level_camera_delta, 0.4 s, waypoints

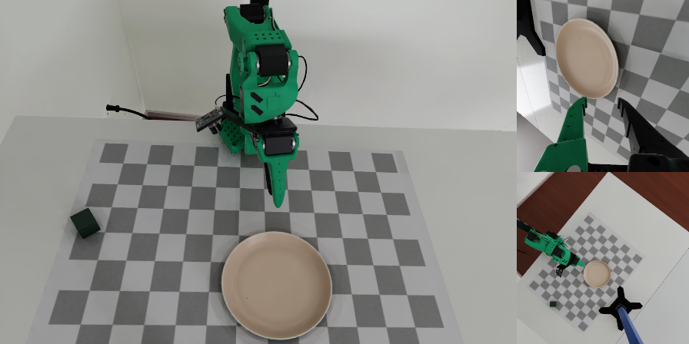R 47 383 265, 9 87 -49, -14 50 85, 30. Camera 469, 5 79 61, 100 -7 0

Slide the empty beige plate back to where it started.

done
